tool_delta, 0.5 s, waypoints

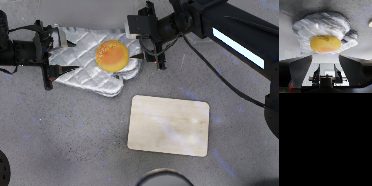R -18 622 240, -75 65 -12, 16 1 -99, 57. L -169 615 210, 75 64 17, -21 -1 98, 57. Camera 723, 0 98 18, 100 0 0

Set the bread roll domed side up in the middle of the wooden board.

R500503502499500501499 L505504511506501501499
